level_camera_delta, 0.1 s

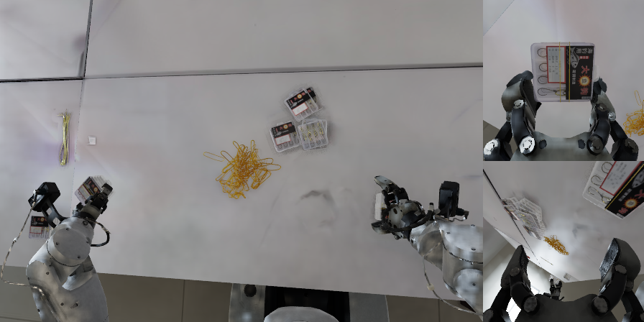R 178 794 15, -35 83 44, 11 50 -86, 107. L -523 781 20, -25 83 50, 73 -18 66, 75. Camera 916, -17 98 14, 98 18 0

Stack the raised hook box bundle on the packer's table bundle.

R537516494476511500501 L446510468493475504460
